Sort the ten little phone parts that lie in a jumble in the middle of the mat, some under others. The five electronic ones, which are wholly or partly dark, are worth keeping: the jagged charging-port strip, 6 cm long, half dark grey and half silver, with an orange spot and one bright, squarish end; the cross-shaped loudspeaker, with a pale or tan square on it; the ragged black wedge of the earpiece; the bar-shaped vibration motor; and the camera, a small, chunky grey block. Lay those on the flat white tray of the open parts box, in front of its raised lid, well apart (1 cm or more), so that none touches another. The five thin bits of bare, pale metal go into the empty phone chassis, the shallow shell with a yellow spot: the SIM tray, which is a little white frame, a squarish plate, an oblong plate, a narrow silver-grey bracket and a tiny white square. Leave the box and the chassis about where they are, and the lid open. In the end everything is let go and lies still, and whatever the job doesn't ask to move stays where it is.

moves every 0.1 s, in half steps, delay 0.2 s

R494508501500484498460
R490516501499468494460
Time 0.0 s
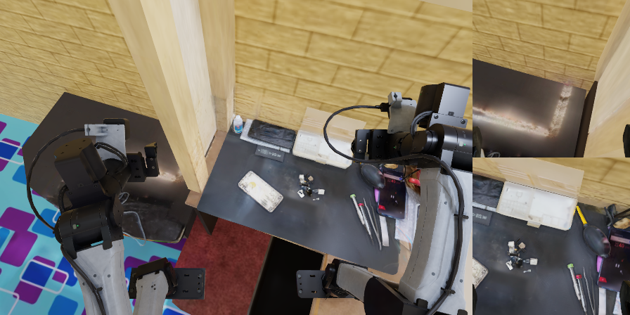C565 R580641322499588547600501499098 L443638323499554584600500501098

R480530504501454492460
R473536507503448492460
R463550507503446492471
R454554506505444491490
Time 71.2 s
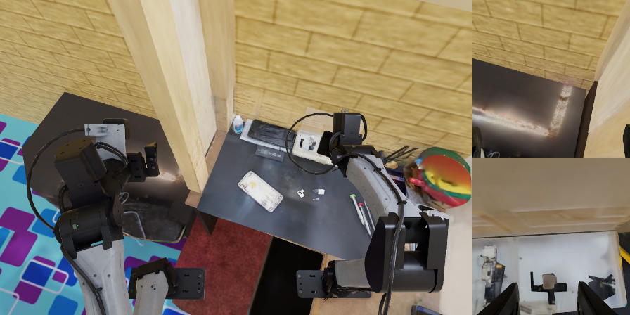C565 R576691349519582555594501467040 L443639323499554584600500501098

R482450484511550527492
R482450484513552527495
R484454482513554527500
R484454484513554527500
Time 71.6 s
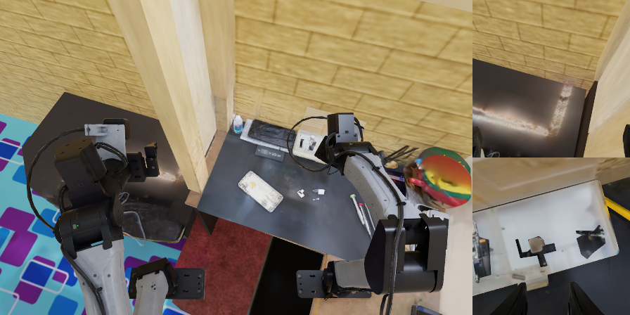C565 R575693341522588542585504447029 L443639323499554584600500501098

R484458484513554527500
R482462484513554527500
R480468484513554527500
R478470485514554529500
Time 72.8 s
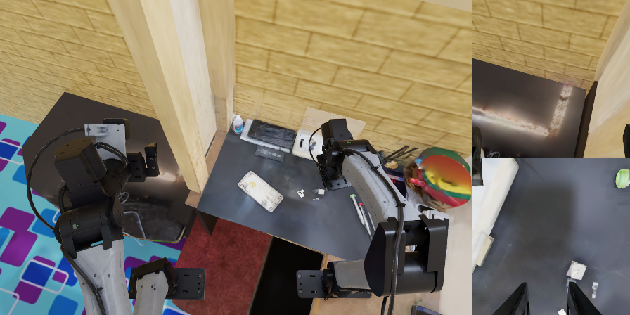C565 R571697325515598515520512403028 L443639323499554584600500501098

R485524490493540525500
R483522494494526519500
R485518494498514514500
R487516494497510510500
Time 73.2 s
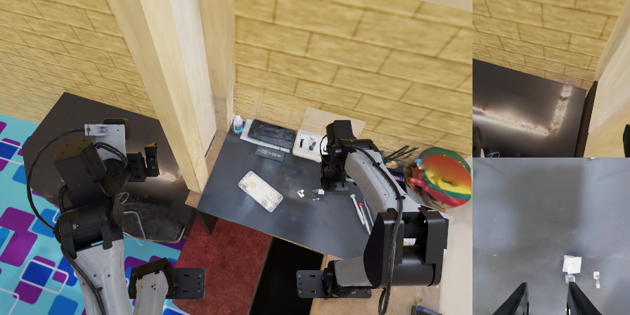C565 R570702323507600507495508400028 L443639323499554584600500501098

R490508497501506508500
R490508501501504508500
R492510501501504506500
R492508501501504506500
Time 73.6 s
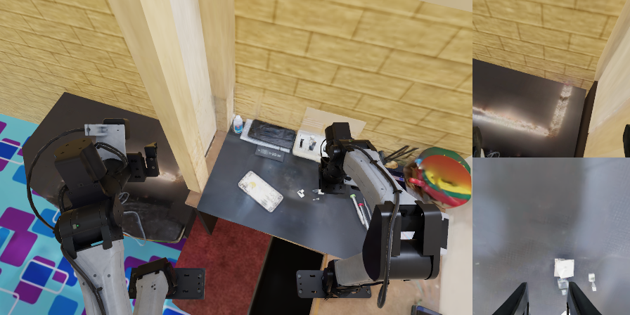C565 R570704321505600504492505400028 L443639323499554584600500501098

R492506499502502504500
R492504501502498504500
R494502501
R492500503
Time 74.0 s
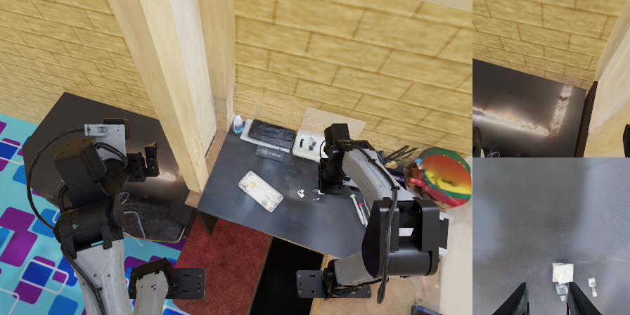C565 R569706321505600503492503400028 L443639323499554584600500501098

R492496503
R492496503
R492496503
R492496503
R492496503
R492496503
R492496503
R494496503
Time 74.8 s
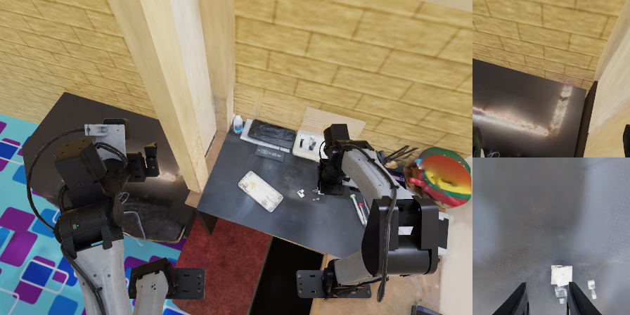C565 R569707321505600502492503400028 L443639323499554584600500501098

R494494503
R496494502
R496494502
R496494502
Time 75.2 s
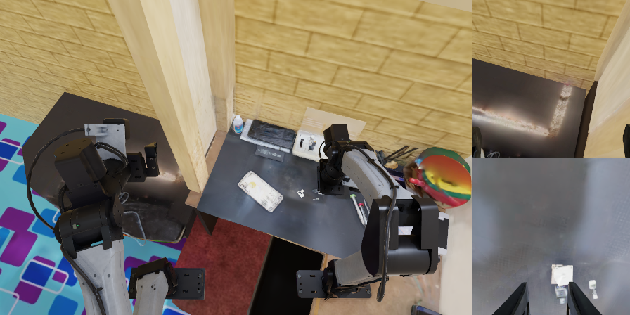C565 R569707321504600503492503400028 L443639323499554584600500501098

R496494502
R496494502
R496494502
R498494502
R498494502
R498494502
R500494502
R500494502
R500492502
R500492502
R500494502
R499500490496502498500
R500506480490504499500
R501510476486504500500
R501512476486506500500
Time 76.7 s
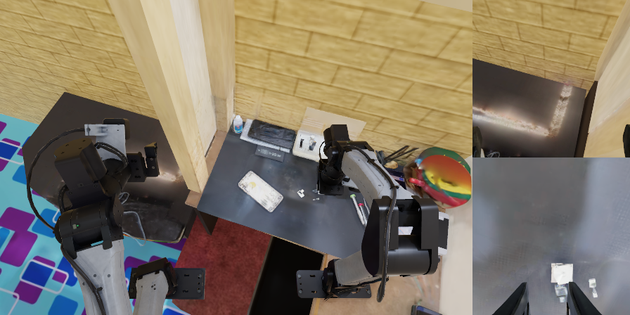C565 R569707321503600502492503400028 L443639323499554584600500501098

R500516482488506499500
R500522484488504499500
R500524484486504500500
R500524484486504500500
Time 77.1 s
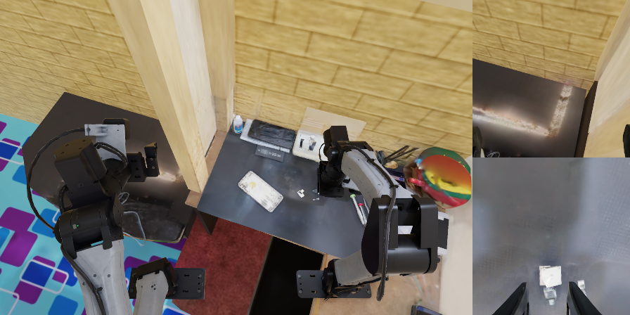C565 R569708318503600498491498400028 L443639323499554584600500501098

R501522488488504499500
R501520488488504499500
R501514490490504499500
R499510492494504499500
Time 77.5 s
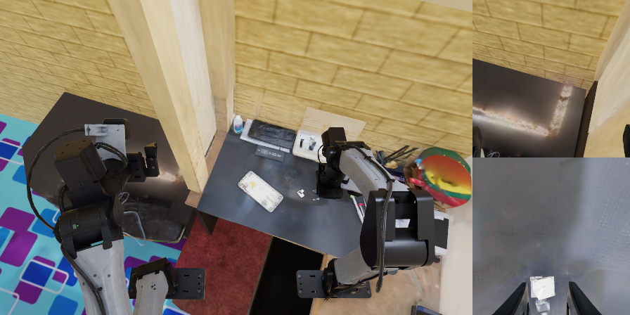C565 R569711317503600493491494401028 L443639323499554584600500501098

R499506494496504498500
R501506494496504500500
R501506494496504500500
R499506494
R499506494
R499504494
R499504494
R500504496
R500504496
R500504496
R500504496
R500504496
R500504496
R502504496
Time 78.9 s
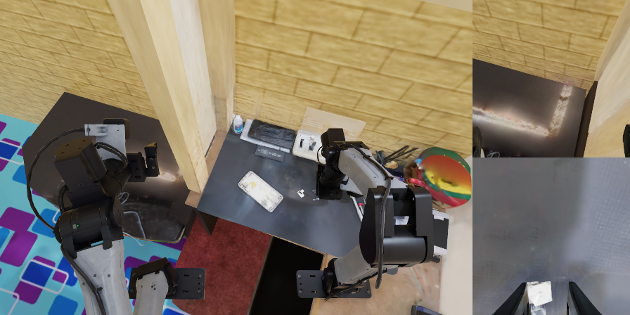C565 R569712317503600492491493401027 L443639323499554584600500501098

R502504498
R500502498
R500490502502500500500
R501478508508500499500
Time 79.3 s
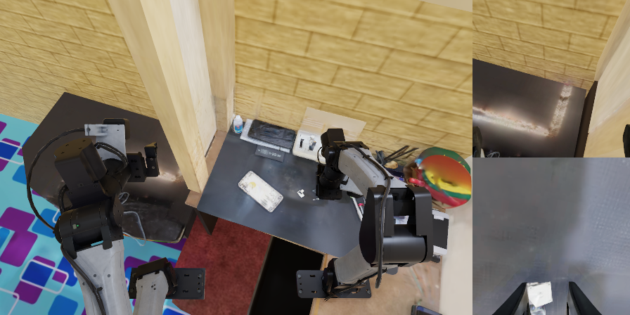C565 R569712317503600492490492401027 L443639323499554584600500501098

R500472518521500504500
R498464531533500506500
R499472524527498507500
R501484510513498505500
R502498502
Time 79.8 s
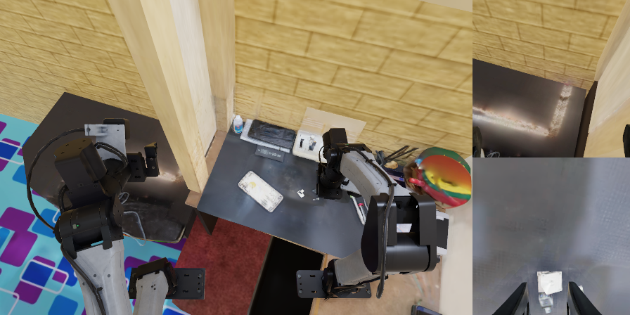C565 R568709319501600500489500401027 L443639323499554584600500501098

R502500502502498500500
hold
R502498504
R502498504
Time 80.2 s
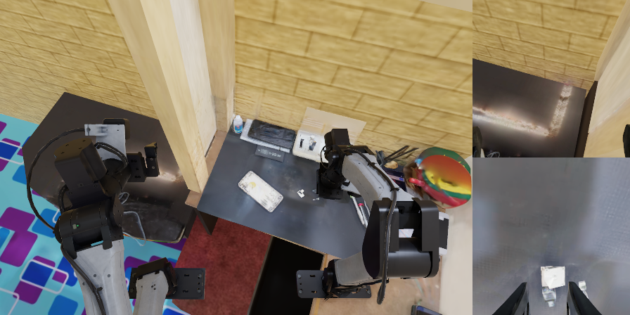C565 R568709319500600502489502401027 L443639323499554584600500501098

R502498504
R502498504
R502498504
R502498504
R502498502
R502498502
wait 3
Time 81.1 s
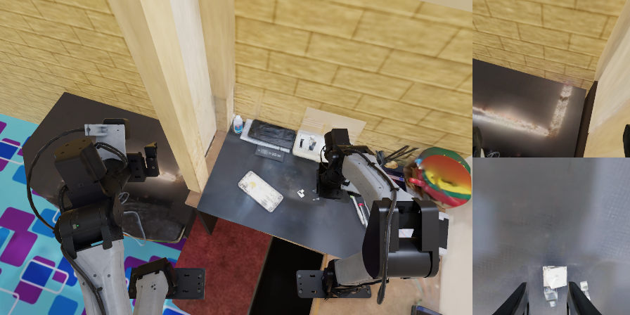C565 R568709319500600502489502401027 L443639323499554584600500501098

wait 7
R506504499498500498500
R508510497496500497500
R510512497495500495500
R505516493494500497500
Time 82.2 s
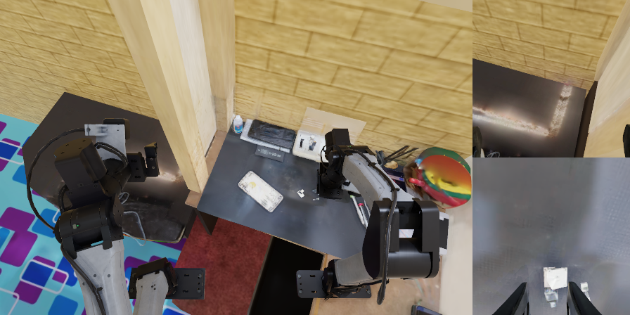C565 R568709319501600503490503401027 L443639323499554584600500501098

R501520492490500499500
R499524490488500499500
R499524488488500501500
R499520490490500501500
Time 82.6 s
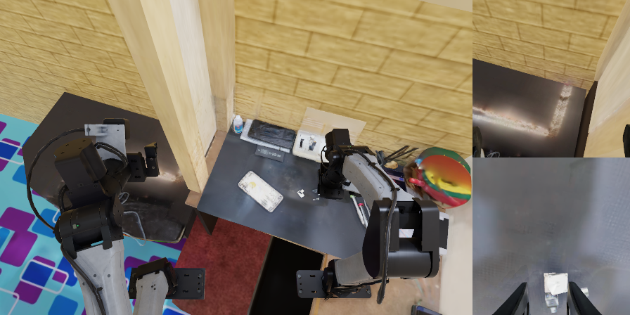C565 R569709319502600502489502401027 L443639323499554584600500501098

R499516492492500501500
R497516492492500501500
R497514492492500501500
R497514492492500501500
R497514492492500501500
R497514494492500501500
R497514492492500501500
R498510496
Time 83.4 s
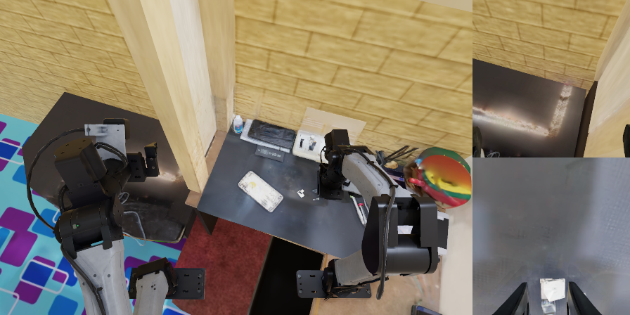C565 R569711318502600499489500401027 L443639323499554584600500501098

R498506498
R498506496
R498506496
R498506498
R498506496
R498506498
R498506498
R498506498
R498506498
R498506498
R498504500
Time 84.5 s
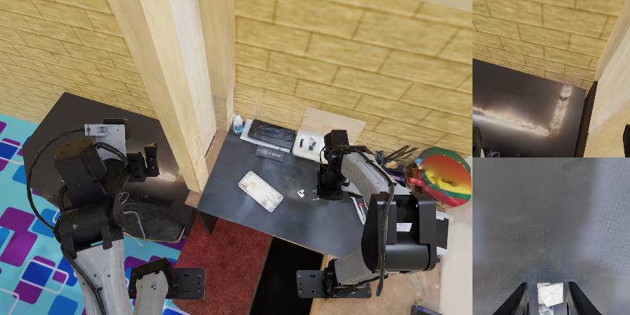C565 R569712318502600498489499401027 L443639323499554584600500501098

hold
hold
R498502500500500500495
R498502500500500500495
R498502500498500500490
